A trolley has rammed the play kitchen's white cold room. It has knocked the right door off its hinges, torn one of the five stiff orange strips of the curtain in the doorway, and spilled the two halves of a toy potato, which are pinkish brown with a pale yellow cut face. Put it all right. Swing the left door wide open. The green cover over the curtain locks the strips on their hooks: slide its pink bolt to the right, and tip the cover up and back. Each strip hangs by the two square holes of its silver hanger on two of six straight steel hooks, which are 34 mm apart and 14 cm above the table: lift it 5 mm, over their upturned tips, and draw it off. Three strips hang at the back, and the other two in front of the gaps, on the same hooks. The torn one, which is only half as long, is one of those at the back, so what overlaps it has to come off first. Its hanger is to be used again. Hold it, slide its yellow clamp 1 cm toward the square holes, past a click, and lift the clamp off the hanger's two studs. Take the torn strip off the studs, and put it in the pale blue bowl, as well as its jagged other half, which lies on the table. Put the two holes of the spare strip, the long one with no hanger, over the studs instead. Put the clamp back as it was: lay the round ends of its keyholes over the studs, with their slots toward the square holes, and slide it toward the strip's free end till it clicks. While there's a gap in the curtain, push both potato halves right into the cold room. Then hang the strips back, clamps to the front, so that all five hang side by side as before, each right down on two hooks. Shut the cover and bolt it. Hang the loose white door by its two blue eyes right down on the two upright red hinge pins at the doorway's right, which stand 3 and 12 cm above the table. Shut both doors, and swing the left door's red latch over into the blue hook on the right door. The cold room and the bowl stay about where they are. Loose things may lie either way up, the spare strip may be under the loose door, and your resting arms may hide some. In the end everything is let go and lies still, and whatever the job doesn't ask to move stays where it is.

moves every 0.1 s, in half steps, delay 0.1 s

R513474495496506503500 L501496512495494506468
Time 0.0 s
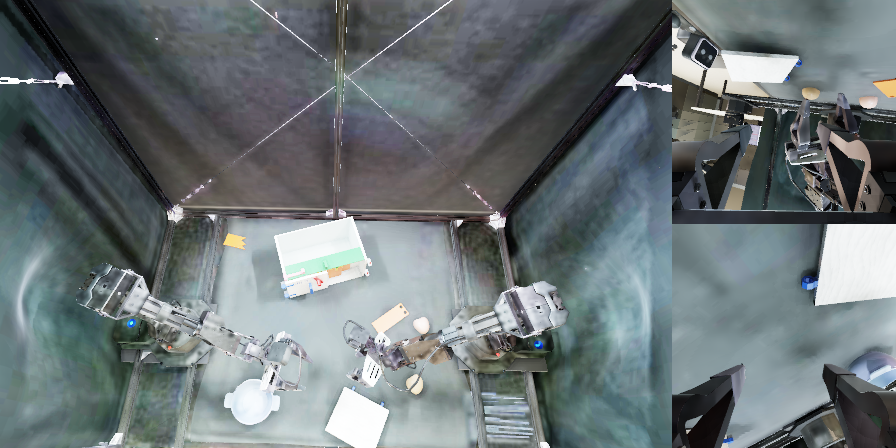C563 R511790285439580497456464418061 L480775277584546470525516595061

R527448489494514504500 L501492522490488511468
R535426481490516506500 L504484533487482514480
R528442482493510506500 L510476527489484506500
R537448482494516504500 L510476527488484507500
R547448480491524500500 L511476529487482509500
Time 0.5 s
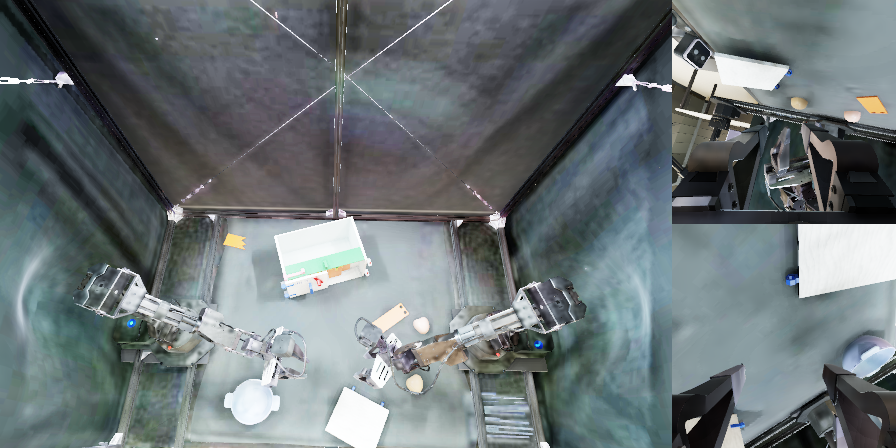C563 R517781283438579500449459424061 L479776281581553475515524596030

R557440474492524498500 L510476536485478513500
R566452472494526495500 L510476540482474514500
R571466471496530494500 L510476540484472515500
R561474473498526495500 L510478536490478511500
R560492475506524492500 L510480536495478511500
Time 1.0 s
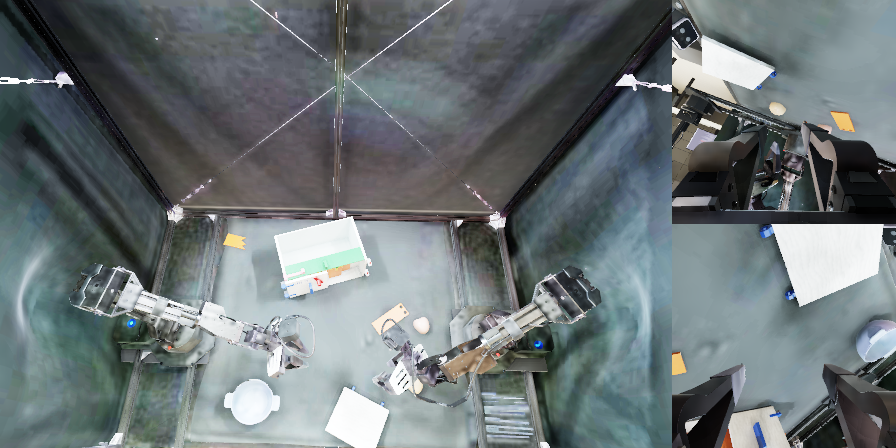C563 R531772278443581508432458441061 L479775288577561481494536593030

R564506477512528488500 L510482540491476514500
R552508478513522491500 L510480536493478510500
R549518476521518492500 L509484537492476512500
R549528476528520493500 L508486539491472514500
R536522479524514496500 L509488533493478510500
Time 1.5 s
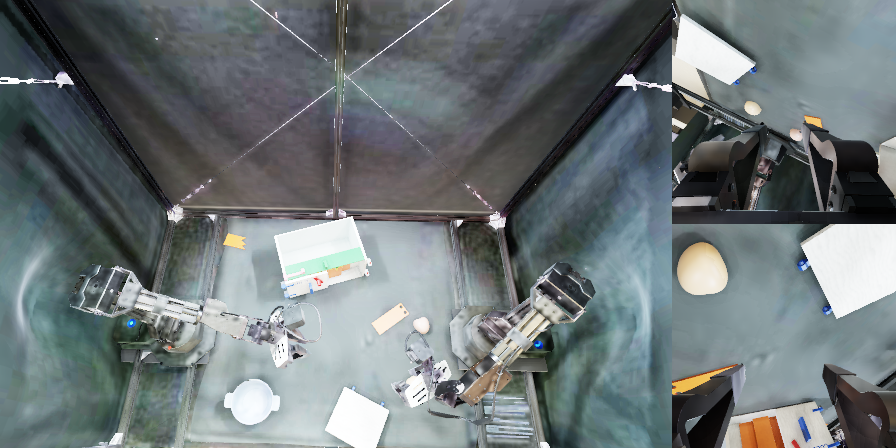C563 R545776274453585526418469452061 L480774295572569490474539588030

R534528480529510498500 L510492536494474513500
R534538483536512499500 L510494540494468517500
R539546478544508501500 L508494548495464520500
R536548479545506503500 L507496550495462520500
R531550481546502506500 L507498550496460518500
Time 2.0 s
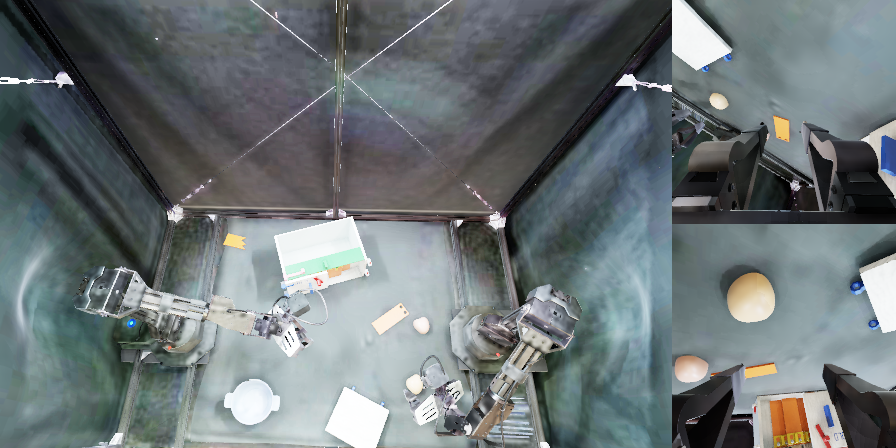C563 R555787271460576552412485454061 L480775303562578502449538577030

R527552484545502508500 L508498548498460519500
R526556483547500509500 L508500548500460518500
R523558484547498509500 L508500548501460516500
R513534486530498507500 L507500550501458516500
R504510491513498506500 L506500549504458515500
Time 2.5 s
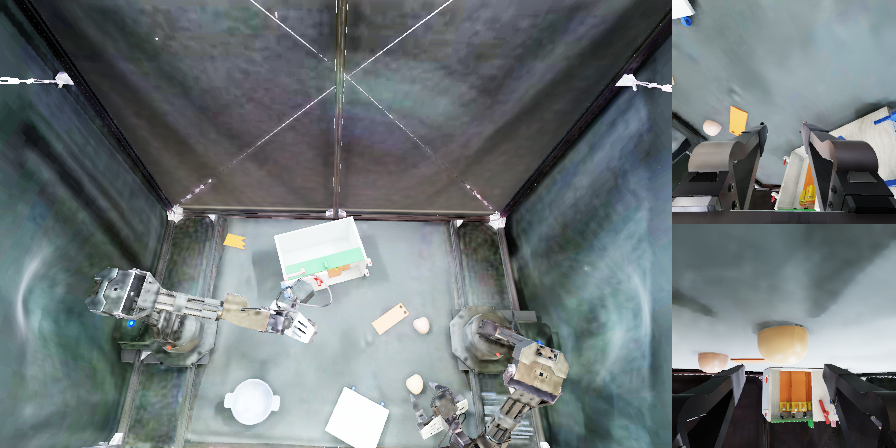C563 R562800268459552575412499452061 L480777312546587517423529556030

R499496493 L505502546507458514500
R498494495 L505502546507460514500
R496494494 L507502547509458513500
R496494494 L504504548509458513500
R498494495 L505504546512458512500
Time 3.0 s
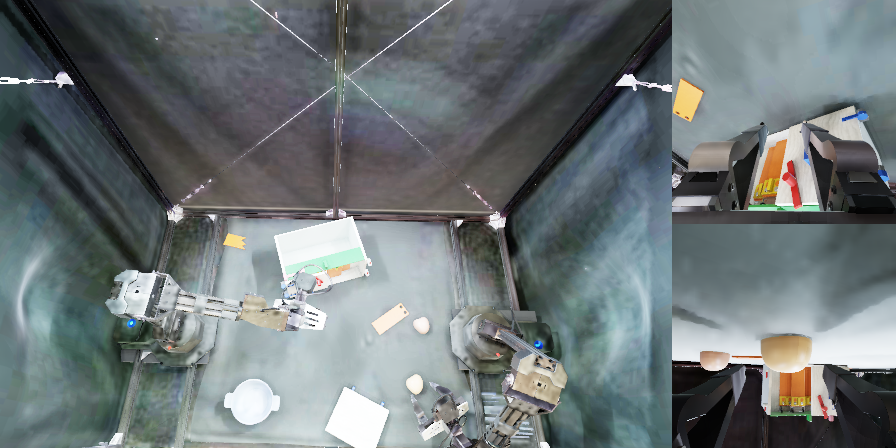C563 R562801268458549576412501452061 L480780321527591532406517530030

R497494492 L505504546513458510500
R497494492 L504504548515458511500
R498494495 L502504547517458510500
R498494495 L501506545517460510500
R498494495 L503502537514466507500
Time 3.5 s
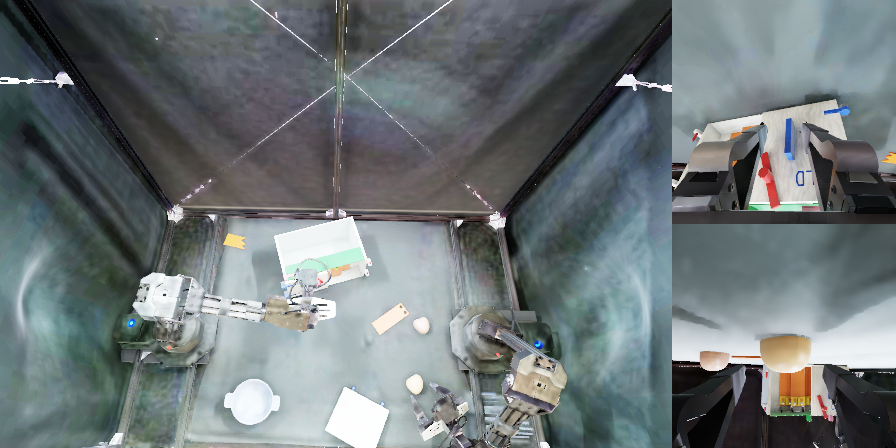C563 R562801268458549576412501452061 L481784329505589546400506500030

R498494495 L503500532514472504500
R498494495 L502496523510482502500
R498494495 L503494521508486502500
R500496496 L504492520509484500500
L502494523511482501500
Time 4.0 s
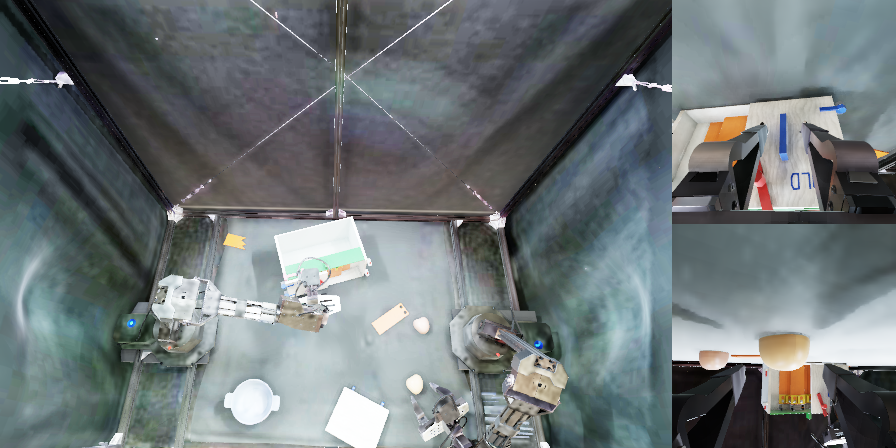C563 R562801268458549576412499452061 L481787333493585552401501485030

L502494523511482501500
L502496523508482502500
L500492520506486501500
L502486514505492498500
L502484510504496497500
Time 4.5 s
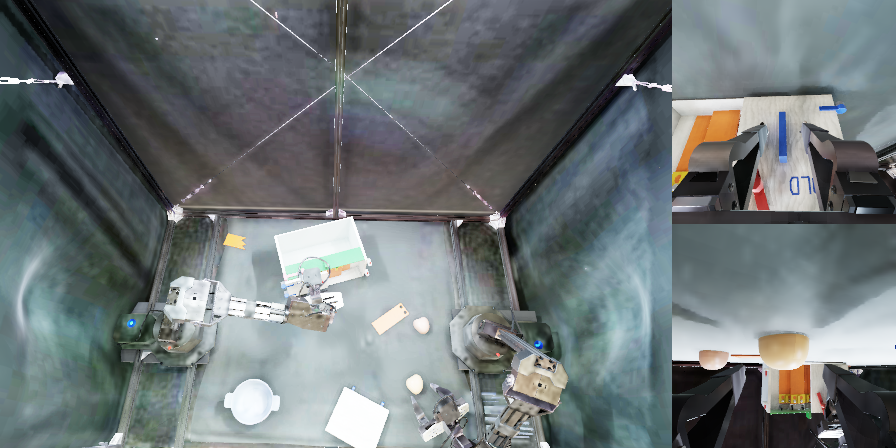C563 R562801268458549576412499452061 L481789336486582555403499475030

L503486508
L503486508
L501486507
L501486507
L501486507
L501486507
L501486507
L503486508
L501488507
L500490504
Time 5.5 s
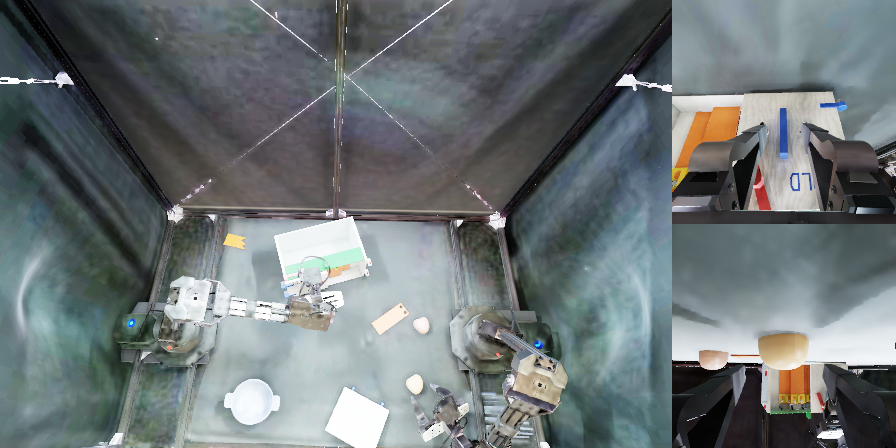C563 R562801268457549576412499452061 L481788337485581556403500474030

L501492503
L502490501
L501492503
L502492501
L502492501
L502492501
L502492501
L502492501
L499492502
L502492501
L502494501
L499496502
hold
L499496502
L499496502
L499496502
hold
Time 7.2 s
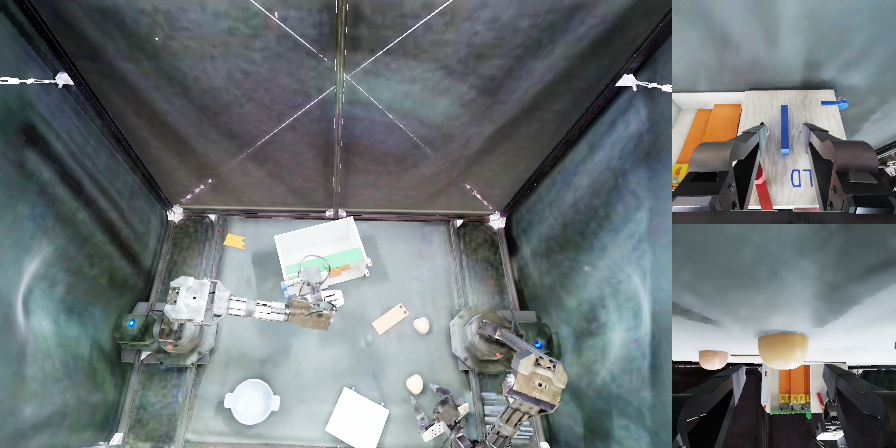C563 R562801267457549576412499452061 L481787337486581556403501474030

hold
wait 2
R491508514 L496516509
R486516524 L492528516
R487516527 L493526514
R489514528 L493528514
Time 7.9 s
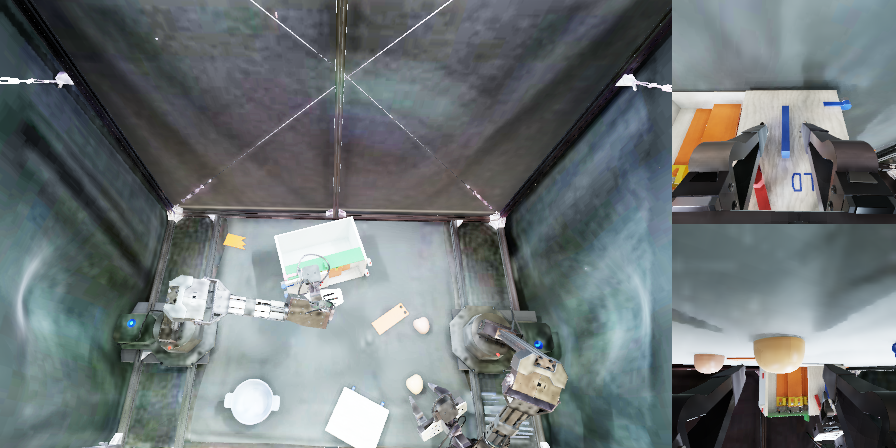C563 R560802268456550575413498451061 L481789339487582556403502474030

R492514527 L492530512
R494514526 L491532514
R495514524 L492530512
R495512524 L492524507
R496514527 L494522504
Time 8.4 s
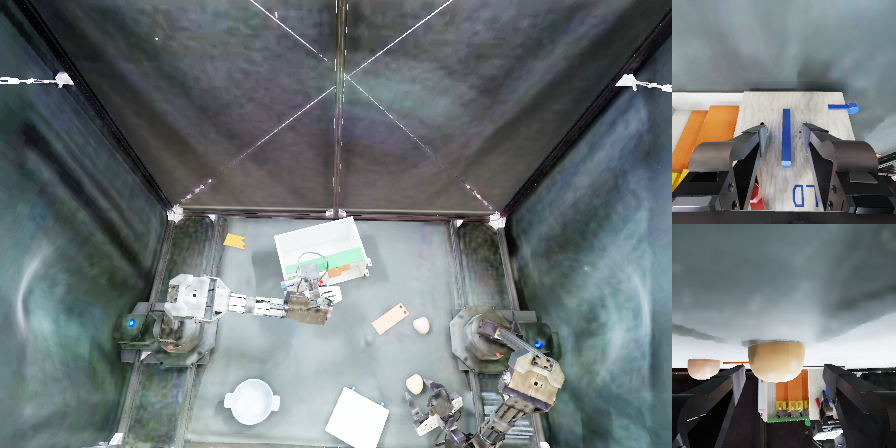C563 R558803271456550575413497451061 L480792341488582556403503474030

R494514528 L494518504
R495516529 L495516502
R498512523 L494516504
R500510520 L494516504
R501506516 L494516504
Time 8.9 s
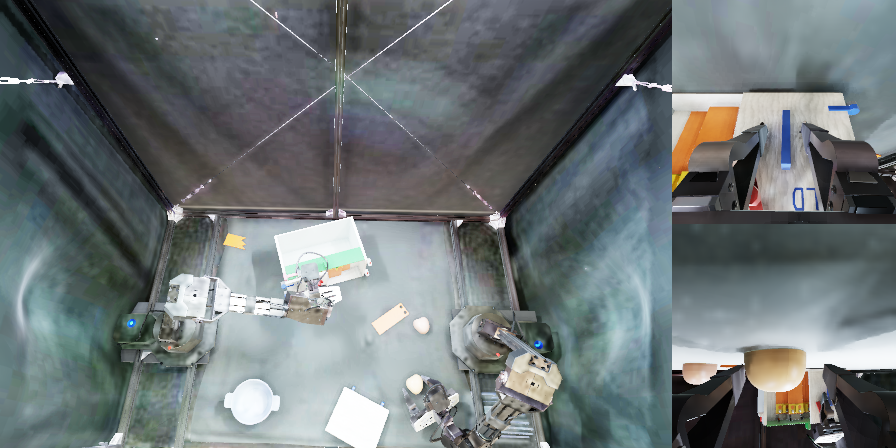C563 R557805273456550575413497451061 L480792341488582556403503474030

R502506514 L494516504
R504506515 L494516504
R504506515 L495512502
R504506515 L496508500
R504506515 L496506500
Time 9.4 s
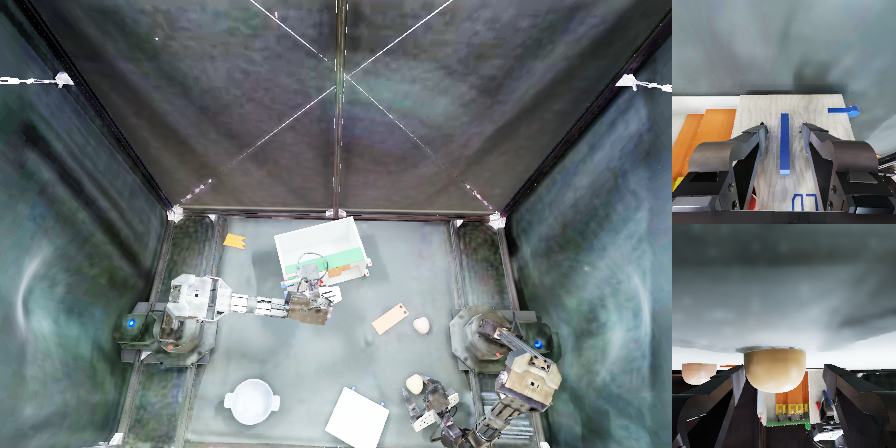C563 R557805273456550575413497451061 L480794341487582556403502474030

R504506515 L498506499
R503504512 L498506499
R500504509 L498504499
R500502504
hold
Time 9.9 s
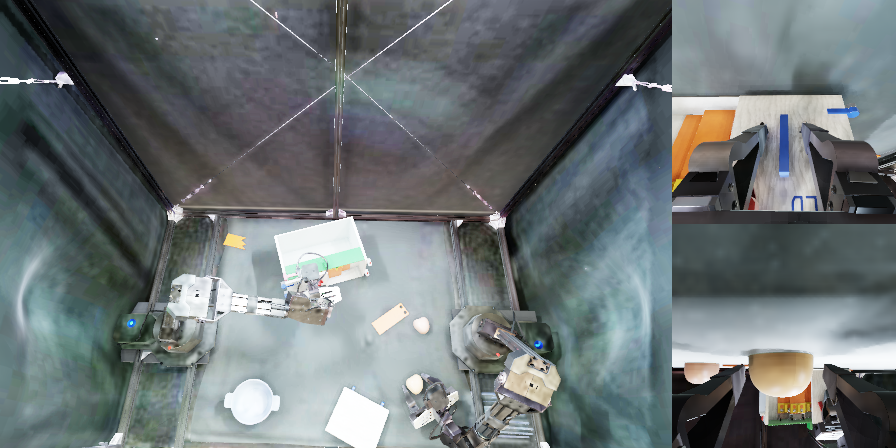C563 R557806275457549576413498451061 L480794342486582556403501474030

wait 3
R499502502500500500494 L500502500500500500494
R500500500500500500494 L500502500500500500494
R500500500500500500488 L500500500500500500488
R500500500500500500488 L500500500500500500488
R500500500500500500488 L500500500500500500489
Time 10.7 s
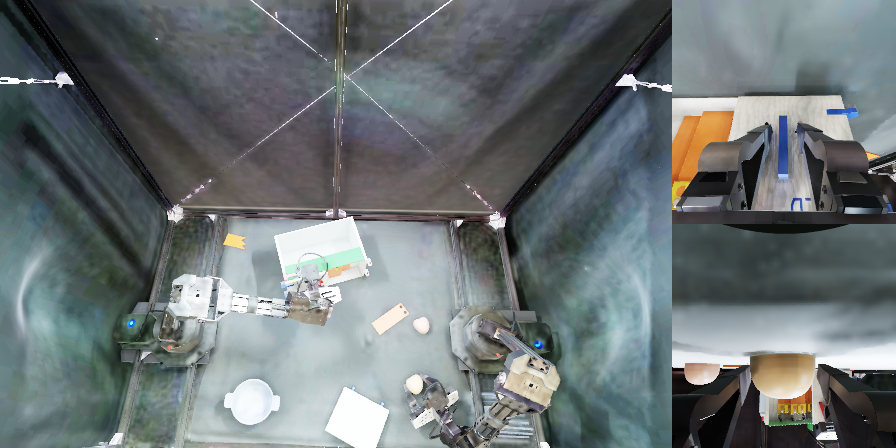C563 R557806275457549576413499452050 L479794342486582556403501474018

R500500500500500500488 L500500500500500500492
R500500500500500500488 L500500500500500500493
R500500500500500500488 L500500500500500500495
R500500500500500500494 L498500499500500500495
R500500500500500500494 L498498499500500500495
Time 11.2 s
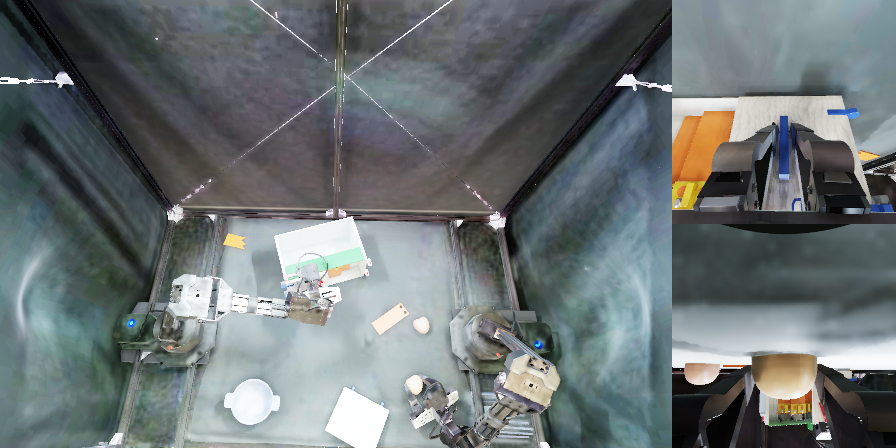C563 R557806275457549576413498452045 L479794342486582556403501474008

R500500500500500500494 L498500499500500500504
R500500500500500500504
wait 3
L499498488500516500500
L498500477500532500500
L497498468500544500500
L496500467499546502500
